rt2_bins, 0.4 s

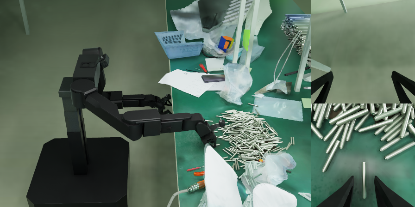R 757 -397 16, 50 6 -86, 12 -99 0, 33. L 601 283 -261, 82 11 -56, 2 -99 -16, 99. Base. Camera 431 -1785 1212, 2 82 -56, 100 -3 0

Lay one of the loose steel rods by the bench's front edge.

0 129 131 126 128 128 130 222 128 128 128 128 128 128 2 128 128 128
